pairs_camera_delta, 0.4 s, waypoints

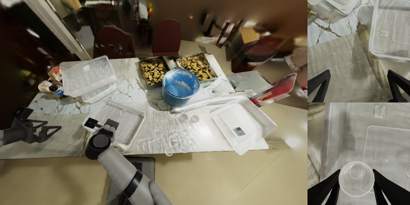R -271 167 523, -42 27 86, 33 -84 43, 47. L -521 117 438, 17 -7 98, 96 24 -15, 89. Base. Camera 621, -2 -45 -89

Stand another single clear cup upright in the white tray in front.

R: position x=-2 y=+12 z=+25 rotation rx=+0.1 ry=+0.0 rz=-0.5 grip=-2 | L: position x=+0 y=+0 z=+0 grip=+1 | base forward=+0 left=+0 turn_left=+0.0
